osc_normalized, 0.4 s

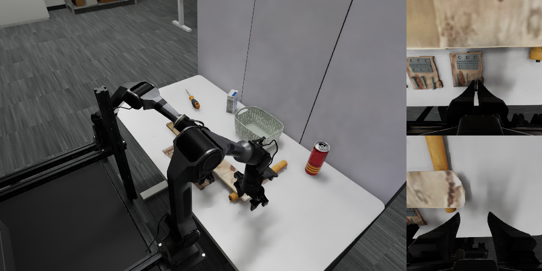R 259 -306 72, -1 1 -100, -1 -100 -1, 56. L 195 -118 32, -1 -1 -100, -1 -100 1, 4. Camera -171 -643 840, 43 61 -67, 82 -58 1

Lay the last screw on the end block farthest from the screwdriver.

[0.000, 0.000, 0.000, 0.000, 0.000, 0.000, -0.11, -0.003, 0.004, -0.052, 0.000, 0.000, 0.000, 1.00]
